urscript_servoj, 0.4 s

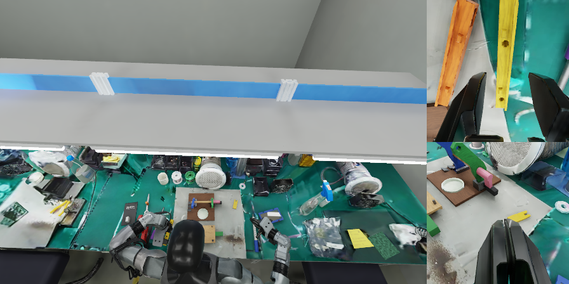R joints 15 -60 -30 2 47 -1 71, 229 -266 162, 61 71 -36, 77 -64 5, 0. L joints -43 81 -40 -23 26 -53 -76, 171 185 52, -1 0 -100, 9 100 0, 38. Camera -48 -66 1090, 64 3 -76, 7 -100 2
servoj([0.2599, -1.0465, -0.5197, 0.0263, 0.8238, -0.0241, 1.2425]) # right
rq_move(255) # right
servoj([-0.7425, 1.4100, -0.7048, -0.4020, 0.4498, -0.9239, -1.3223]) # left
rq_move(136) # left

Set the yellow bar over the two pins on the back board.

servoj([0.2791, -1.0439, -0.5091, 0.0383, 0.8371, -0.0060, 1.2684]) # right
servoj([-0.7140, 1.3600, -0.7110, -0.3801, 0.5346, -0.9321, -1.2873]) # left
rq_move(133) # left
